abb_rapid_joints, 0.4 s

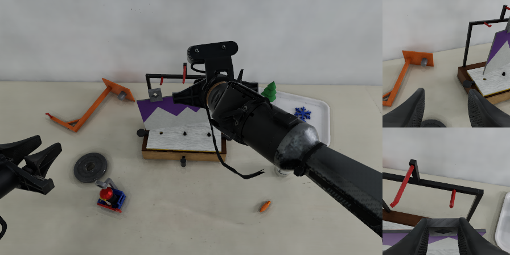R joints 38 106 -87 -44 32 56, 469 -44 253, 79 14 -60, 19 -98 3, 28. L joints 19 64 -22 73 -39 -54, 315 273 235, 89 -31 -33, -33 -94 0, 42. Camera 91 -20 628, 58 2 -81, 4 -100 0
T_ROB_R: MoveAbsJ [37.5,105.8,-86.6,-44.3,31.5,55.6], vmax, fine, tool0;
T_ROB_R: g_MoveTo 27.7;
T_ROB_L: MoveAbsJ [19.2,63.6,-22.0,73.1,-38.8,-53.6], vmax, fine, tool0;
T_ROB_L: g_MoveTo 42.2;

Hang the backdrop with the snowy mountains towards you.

T_ROB_R: MoveAbsJ [38.3,111.2,-90.1,-48.9,36.0,65.4], vmax, fine, tool0;
T_ROB_R: g_MoveTo 0.0;
T_ROB_L: MoveAbsJ [19.3,63.7,-22.3,73.4,-38.3,-54.2], vmax, fine, tool0;
T_ROB_L: g_MoveTo 43.7;
